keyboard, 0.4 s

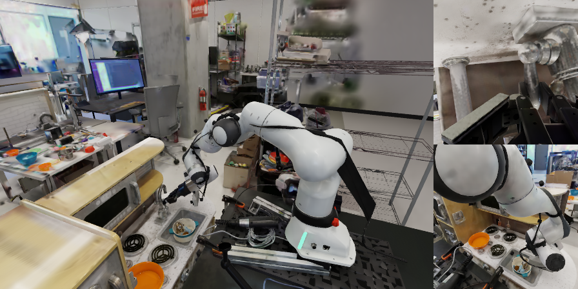R -292 809 997, -84 53 -12, 0 -22 -98, 20. Camera 894, 0 42 91, 100 0 0

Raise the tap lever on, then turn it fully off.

> a12 f11 w4 k8 e5 l1 x20
